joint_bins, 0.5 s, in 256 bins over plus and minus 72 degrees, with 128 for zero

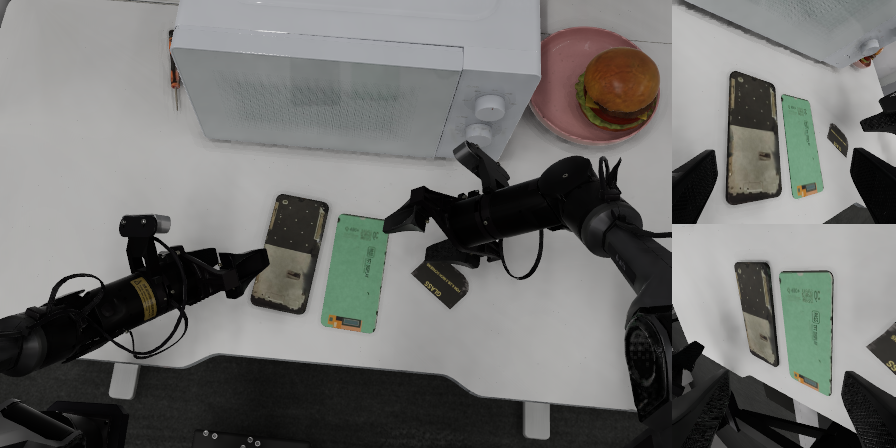R joints 10 105 -57 56 56 -18, 295 -96 111, -7 70 -71, -17 -71 -68, 79. L joints -21 82 -12 42 -36 -70, 244 133 119, 56 -61 -57, -15 -75 65, 95. Camera 6 -22 942, 34 3 -94, 9 -100 0

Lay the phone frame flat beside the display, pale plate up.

128 128 128 128 128 128 204 128 128 128 128 128 128 244
